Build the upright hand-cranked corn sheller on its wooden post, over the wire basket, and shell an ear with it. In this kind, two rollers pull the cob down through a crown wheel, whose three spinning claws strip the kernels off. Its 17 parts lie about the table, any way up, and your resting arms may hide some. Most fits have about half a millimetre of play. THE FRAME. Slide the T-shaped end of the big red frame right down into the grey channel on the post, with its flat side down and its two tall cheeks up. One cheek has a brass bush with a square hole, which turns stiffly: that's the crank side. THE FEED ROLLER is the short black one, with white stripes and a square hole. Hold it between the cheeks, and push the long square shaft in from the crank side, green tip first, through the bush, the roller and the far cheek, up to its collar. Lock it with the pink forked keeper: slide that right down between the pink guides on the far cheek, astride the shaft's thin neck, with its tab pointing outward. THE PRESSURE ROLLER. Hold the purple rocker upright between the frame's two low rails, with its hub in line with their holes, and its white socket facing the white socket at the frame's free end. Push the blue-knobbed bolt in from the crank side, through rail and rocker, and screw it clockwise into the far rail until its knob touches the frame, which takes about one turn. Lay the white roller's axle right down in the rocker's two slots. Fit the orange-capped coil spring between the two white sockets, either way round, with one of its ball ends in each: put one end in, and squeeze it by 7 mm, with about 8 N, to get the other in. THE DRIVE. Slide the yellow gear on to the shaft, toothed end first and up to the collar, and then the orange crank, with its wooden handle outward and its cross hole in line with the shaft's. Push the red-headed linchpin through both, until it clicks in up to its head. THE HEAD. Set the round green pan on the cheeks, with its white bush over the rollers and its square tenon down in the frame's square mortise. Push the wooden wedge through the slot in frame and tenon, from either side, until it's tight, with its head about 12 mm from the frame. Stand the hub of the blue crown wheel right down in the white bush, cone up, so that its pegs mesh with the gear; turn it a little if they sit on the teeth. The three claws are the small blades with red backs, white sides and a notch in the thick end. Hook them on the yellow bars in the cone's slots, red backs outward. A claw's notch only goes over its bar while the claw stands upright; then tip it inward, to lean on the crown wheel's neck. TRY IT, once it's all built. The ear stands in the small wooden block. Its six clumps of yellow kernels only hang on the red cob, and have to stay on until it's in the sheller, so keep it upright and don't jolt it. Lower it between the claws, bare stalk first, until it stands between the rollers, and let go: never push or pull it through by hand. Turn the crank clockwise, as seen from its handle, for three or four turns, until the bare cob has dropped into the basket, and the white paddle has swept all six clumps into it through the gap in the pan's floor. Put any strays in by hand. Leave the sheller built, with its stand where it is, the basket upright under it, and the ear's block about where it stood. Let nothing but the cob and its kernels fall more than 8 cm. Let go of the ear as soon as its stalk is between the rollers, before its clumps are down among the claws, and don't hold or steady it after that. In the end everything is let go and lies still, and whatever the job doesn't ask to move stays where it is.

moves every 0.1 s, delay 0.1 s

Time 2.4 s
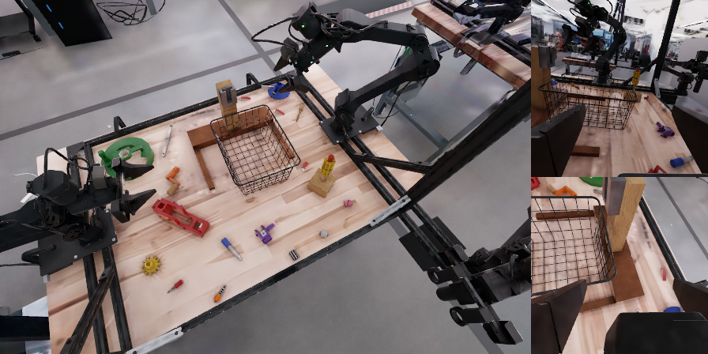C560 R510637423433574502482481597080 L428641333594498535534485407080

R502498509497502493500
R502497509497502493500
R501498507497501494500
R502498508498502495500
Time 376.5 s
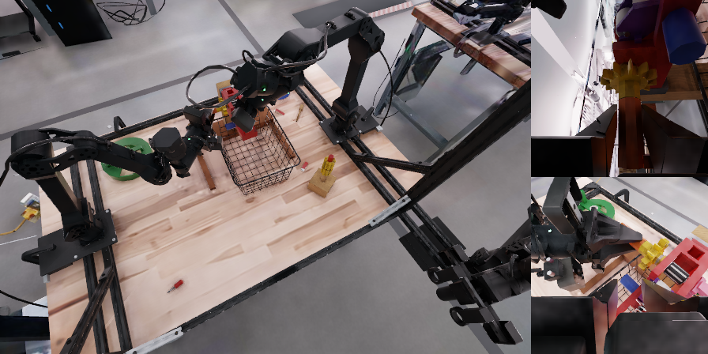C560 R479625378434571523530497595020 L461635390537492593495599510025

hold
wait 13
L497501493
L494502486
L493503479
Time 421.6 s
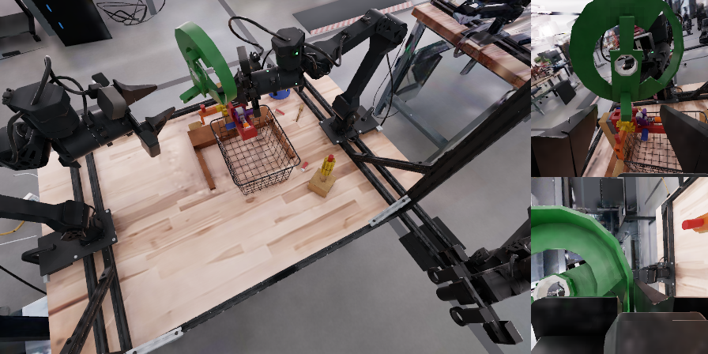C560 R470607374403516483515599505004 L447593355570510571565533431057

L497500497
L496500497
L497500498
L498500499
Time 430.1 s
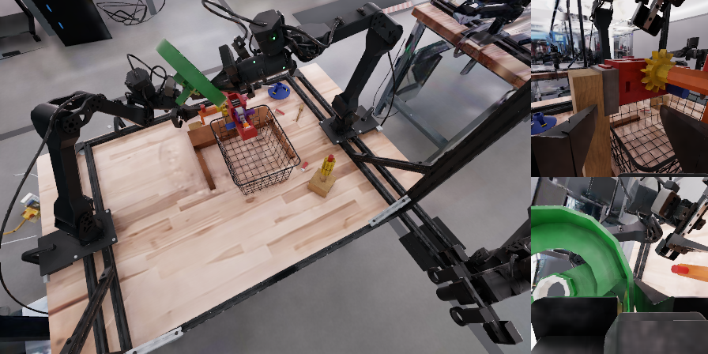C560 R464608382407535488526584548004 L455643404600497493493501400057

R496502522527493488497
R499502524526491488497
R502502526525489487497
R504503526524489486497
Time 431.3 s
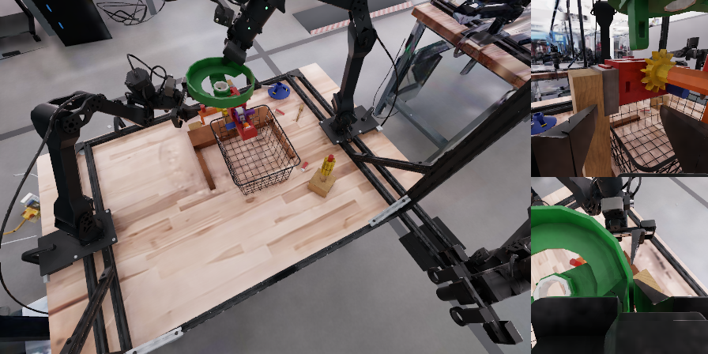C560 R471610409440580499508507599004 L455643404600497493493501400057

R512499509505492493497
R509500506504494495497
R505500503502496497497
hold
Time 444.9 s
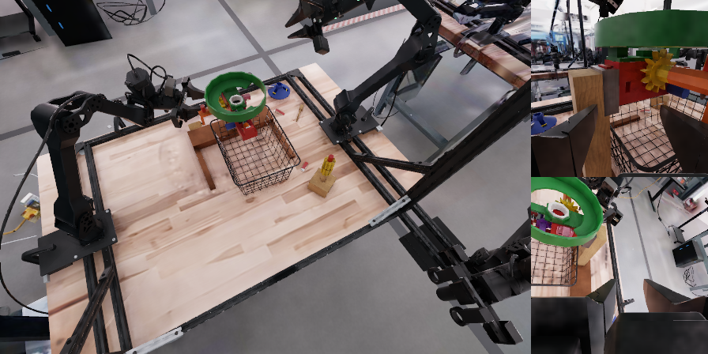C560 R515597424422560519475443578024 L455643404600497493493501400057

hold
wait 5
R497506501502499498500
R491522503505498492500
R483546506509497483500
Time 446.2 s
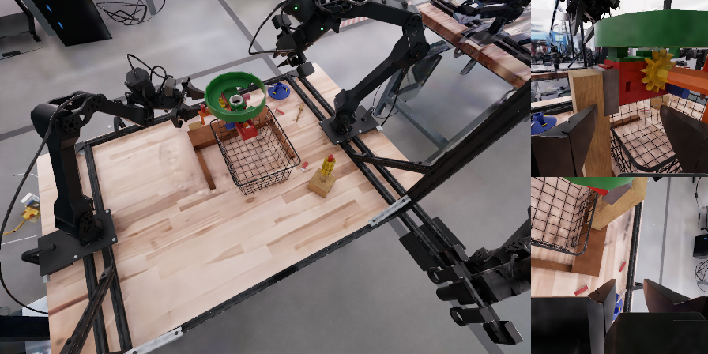C560 R508628428447581524446445564024 L455643404600497493493501400057

R525602515510486461500
R538594512507484462500
R546581509504485466500
R547564505501487471500
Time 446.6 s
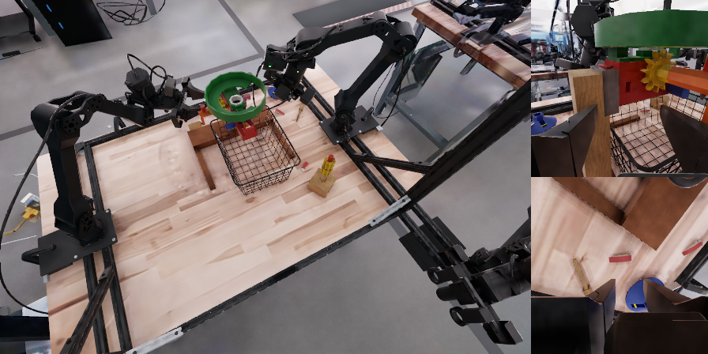C560 R520667433488595528413477543024 L455643404600497493493501400057

R540545503500490478500
R526525502500494486500
R510510500500497495500
R502502500
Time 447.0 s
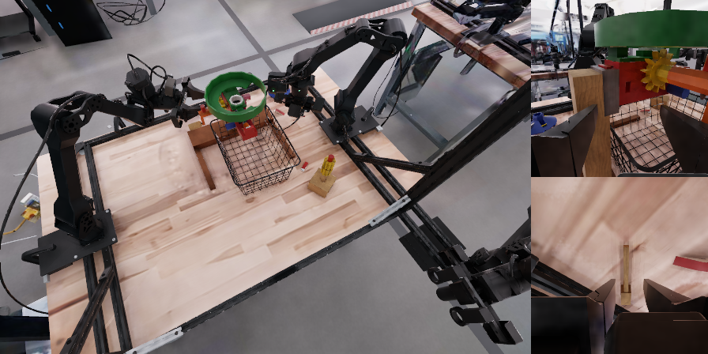C560 R534682435511595528405501532024 L455643404600497493493501400057

hold
hold
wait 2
R500502502
R501505503
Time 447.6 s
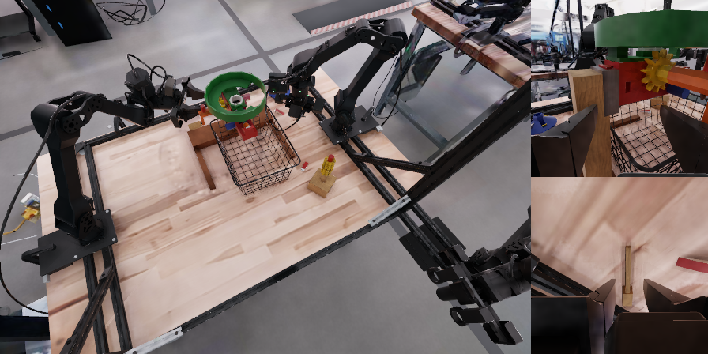C560 R534682435510595528405501532024 L455643404600497493493501400057

R502507504
R502506503
R502505502
R501504502
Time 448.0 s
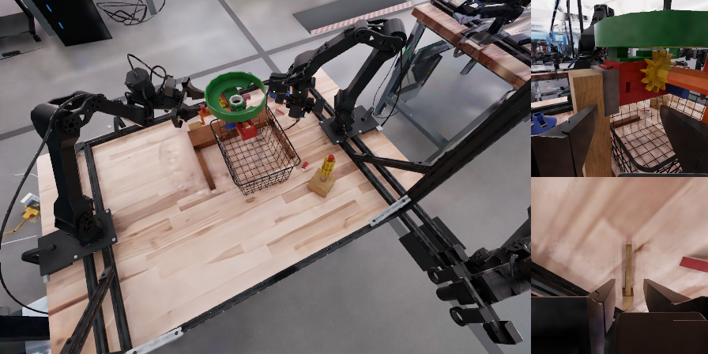C560 R535685436510595528405500532024 L455643404600497493493501400057

R501504502
R501504502
R502505502
R501505502
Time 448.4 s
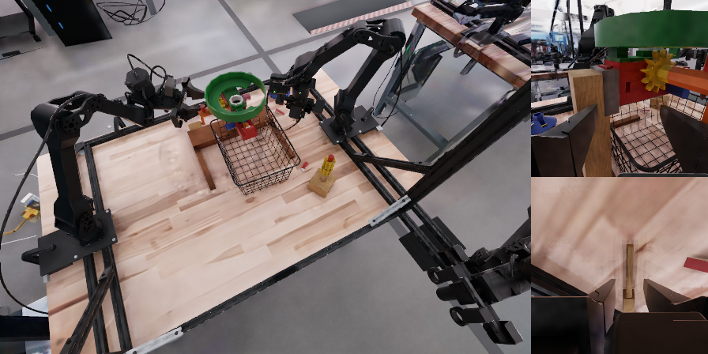C560 R535686436510595528405500532024 L455643404600497493493501400057

R501505502
R501503501
R501504501
R501504501
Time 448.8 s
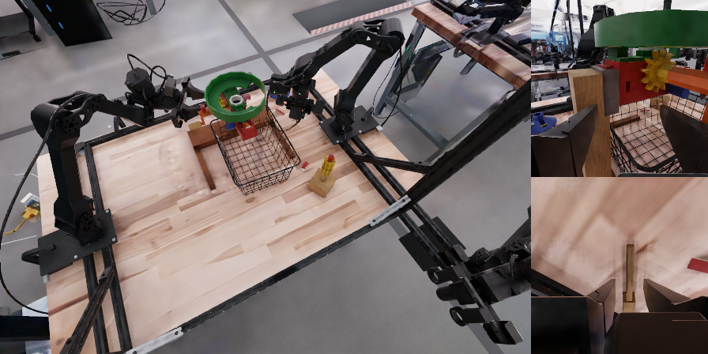C560 R535688437510595528405500532024 L455643404600497493493501400057

R501505501
R502505501
R501504502
R501502501
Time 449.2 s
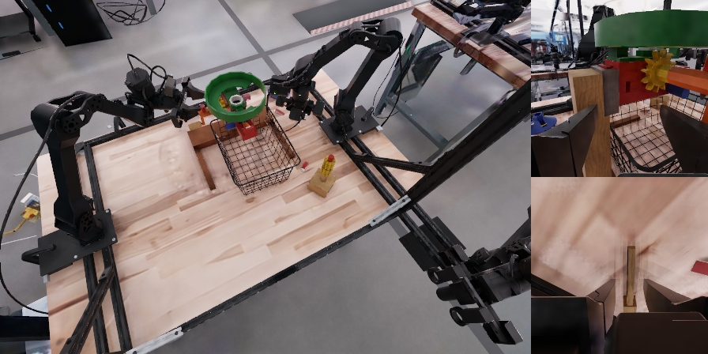C560 R535689438510595528405500532024 L455643404600497493493501400057

hold
hold
hold
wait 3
R500501500500500500476
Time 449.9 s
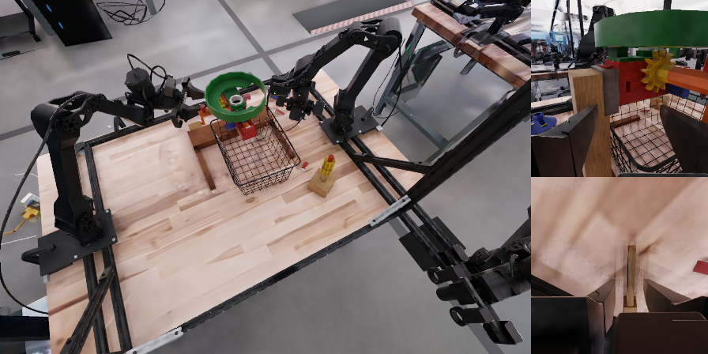C560 R535690438510595528405500532024 L455643404600497493493501400057

R500500500500499500476
R500500500500499500487
R500500500500500500495
R500500500500500500495
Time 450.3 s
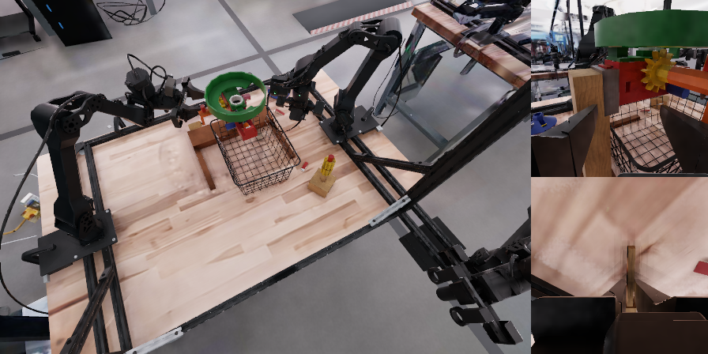C560 R535690438510595528405500532006 L455643404600497493493501400057

R500500500500500500495
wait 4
R496494501500500502495
R484477503502500508495
R473452506503500516495
R471429506505501522495
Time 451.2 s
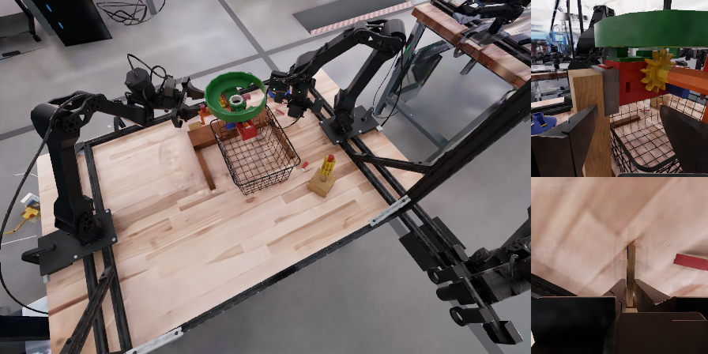C560 R531684439502595530405492531006 L455643404600497493493501400057

R480411505506501526495
R494403501506500528495
R511405498505500528495
R523418495505500525495
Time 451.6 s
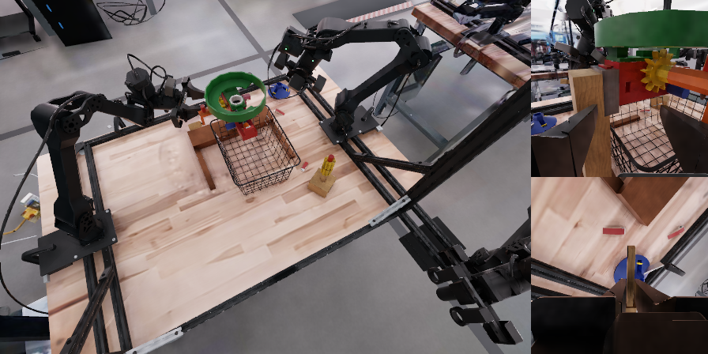C560 R525649440470588536415458530006 L455643404600497493493501400057

R528438494504500520495
R521463495503500512495
R510485498501500505495
R503496499
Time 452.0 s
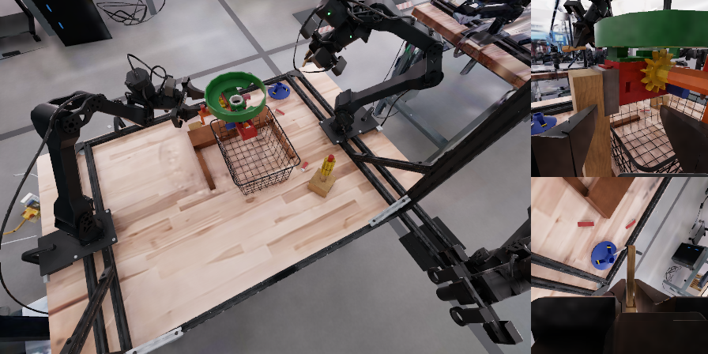C560 R534627438449576540428437528006 L455643404600497493493501400057

hold
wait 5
R499499500
R497499498498500501495
R495499495496501502495
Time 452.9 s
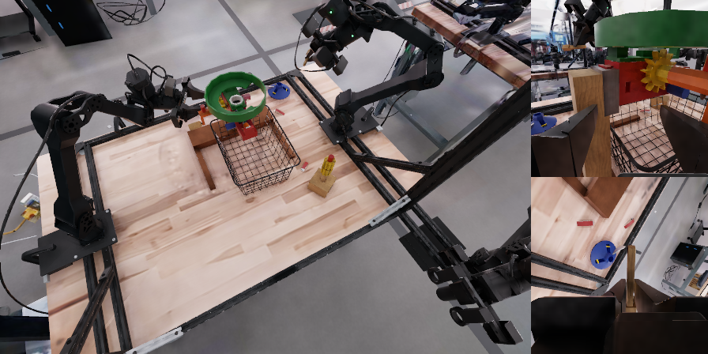C560 R534627438448576540428436528006 L455643404600497493493501400057

R492499493494501502495
R489499489492501503495
R488499487491502503495
R486498484489502503495
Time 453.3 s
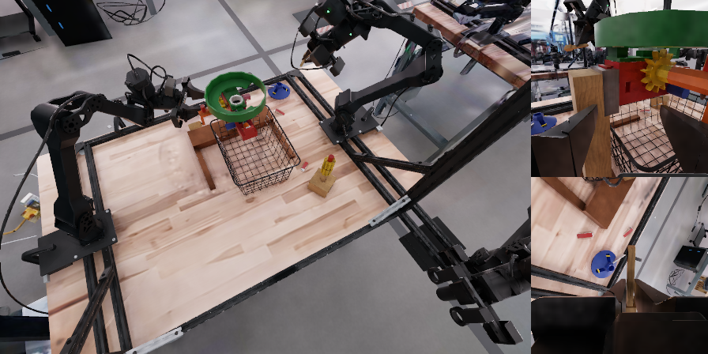C560 R531626435446577534431437534006 L455643404600497493493501400057

R485498482487503502495
R485498479485503502495
R484499475484503502495
R483500472483504501495
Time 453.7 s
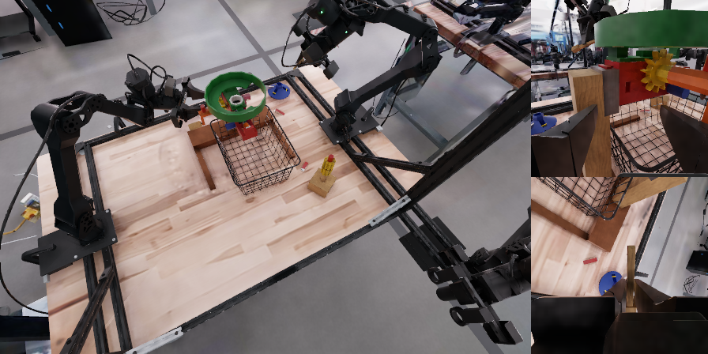C560 R526626428445580524434441546006 L455643404600497493493501400057

R484499469483505500495
R484499467482505498495
R486499464481506497495
R487499462481507496495
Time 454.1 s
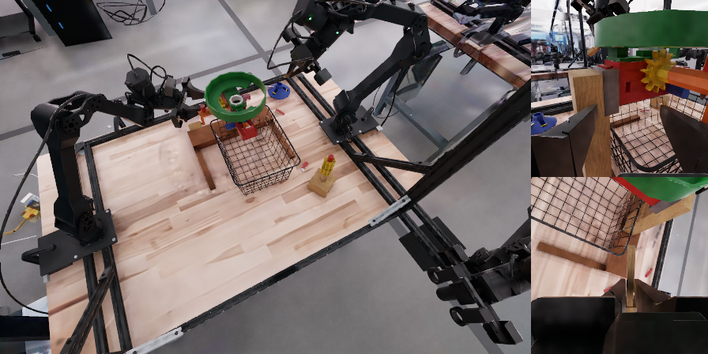C560 R518626415449585506437457565006 L455643404600497493493501400057

R489500459481507494495
R492501457481507492495
R495501455482507491495
R498502454483508490495
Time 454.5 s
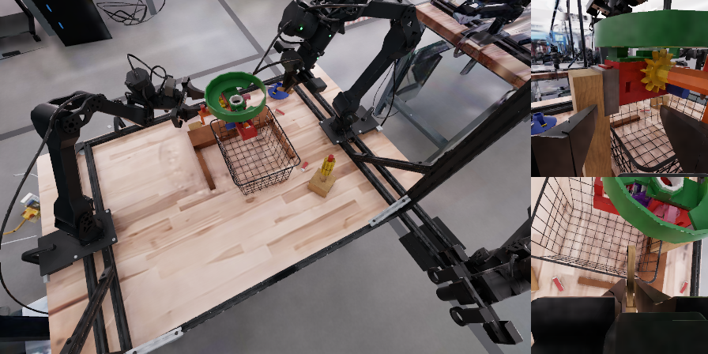C560 R514626400455589492441478578006 L455643404600497493493501400057

R500503453484509488495
R503503452486509487495
R506503452487509486495
R509503454489509486495
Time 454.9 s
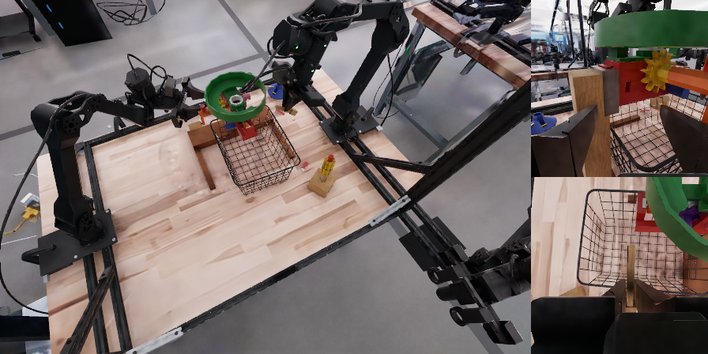C560 R514627382467592477451504587006 L455643404600497493493501400057

R512504455490509485495
R515505456491509485495
R517506458493509485495
R519505461495508485495
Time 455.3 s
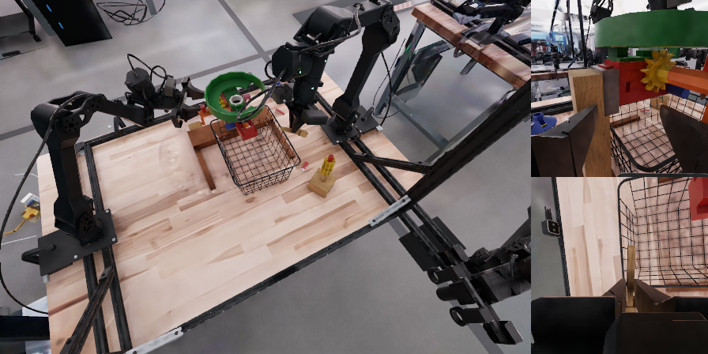C560 R520630362484593468467525591006 L455643404600497493493501400057

R520505463496508485495
R520505466497508486495
R520505469498507487495
R520505473499507488495
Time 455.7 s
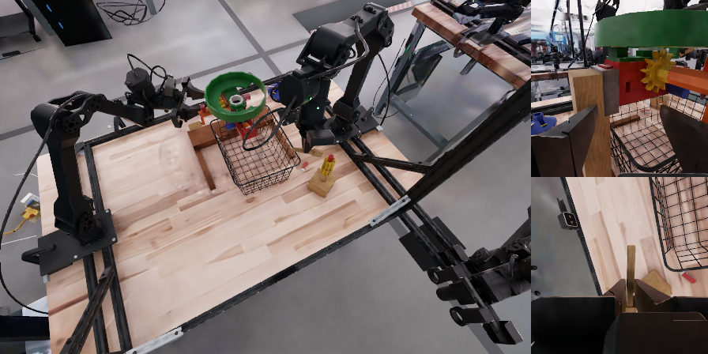C560 R527632349496594465482533593006 L455643404600497493493501400057

R519505476500506489495
R517504480500505491495
R515503483501504492495
R512502488501503494495
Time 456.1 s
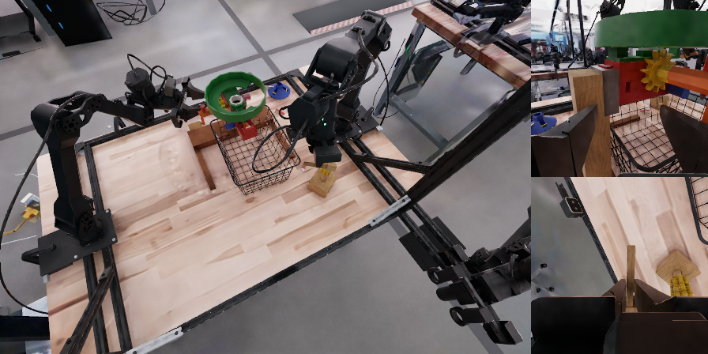C560 R535634339507594465495535594006 L455643404600497493493501400057

R509502491500503496495
R505502494500502498495
R502502498
hold
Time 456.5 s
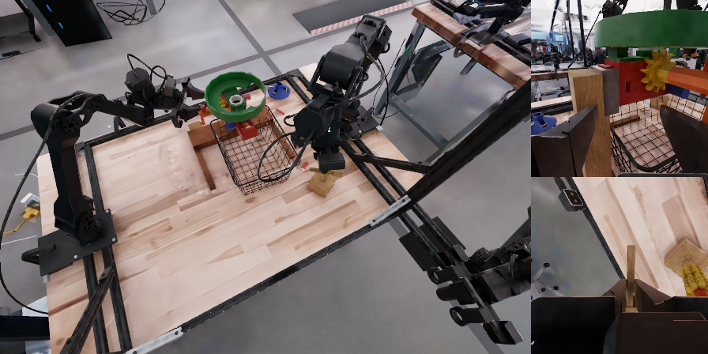C560 R538634335511593465501535594006 L455643404600497493493501400057

hold
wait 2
R498505497501500499495
R494518489504500497495
R489537478508500495495
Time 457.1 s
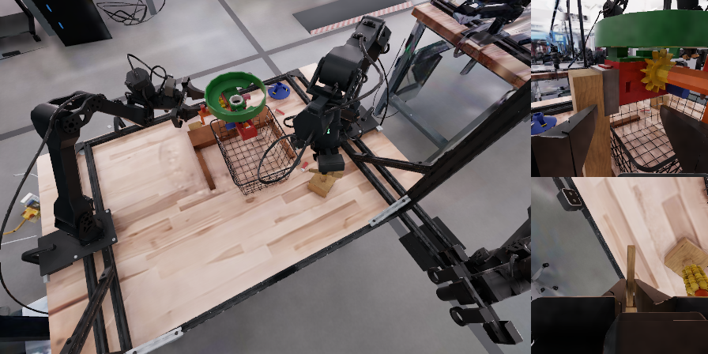C560 R538636334512594467502533594006 L455643404600497493493501400057

R486555471511499493495
R486570471514500492495
R488579474514500492495
R492581480514500492495
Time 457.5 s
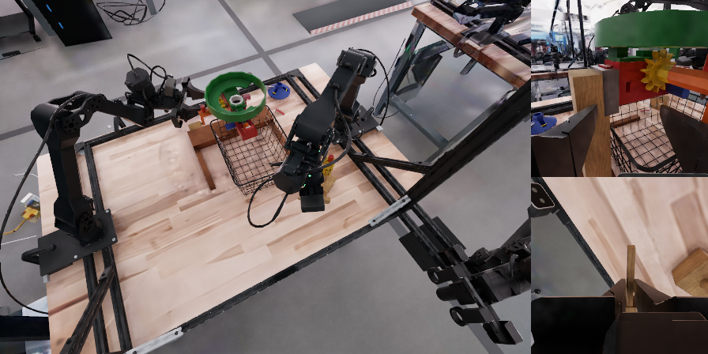C560 R534655326520596480503520598006 L455643404600497493493501400057

R495575486512500493495
R498560492510500494495
R500538496506500496495
R500516498
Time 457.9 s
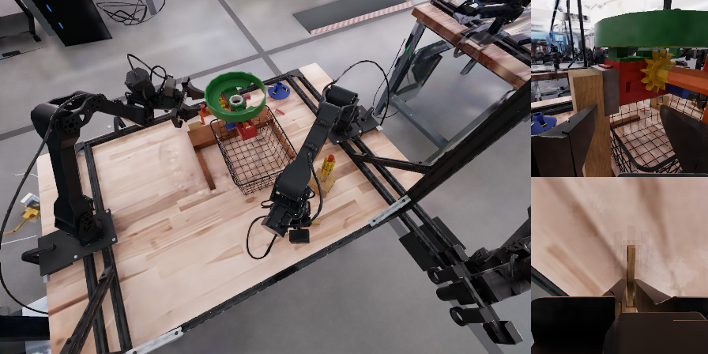C560 R532687320530595498504501600006 L455643404600497493493501400057

R500503500
hold
hold
hold
